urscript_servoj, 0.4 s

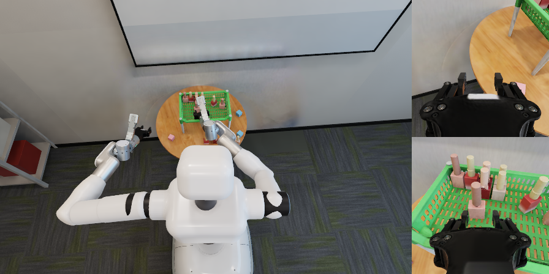R joints 41 5 -49 -80 52 37 -41, 605 37 182, 82 22 -52, 26 -97 0, 37. L joints 4 73 14 -108 -70 20 8, 494 339 185, 80 -19 -56, -23 -97 0, 38. Camera -194 -13 1340, 48 1 -88, -1 -100 -2
servoj([0.7140, 0.0853, -0.8612, -1.4046, 0.9140, 0.6455, -0.7200]) # right
rq_move(121) # right
servoj([0.0761, 1.2792, 0.2470, -1.8871, -1.2246, 0.3433, 0.1449]) # left
rq_move(116) # left

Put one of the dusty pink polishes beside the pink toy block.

servoj([0.7787, 0.0857, -0.9088, -1.3442, 0.9543, 0.6092, -0.6974]) # right
rq_move(123) # right
rq_move(121) # left
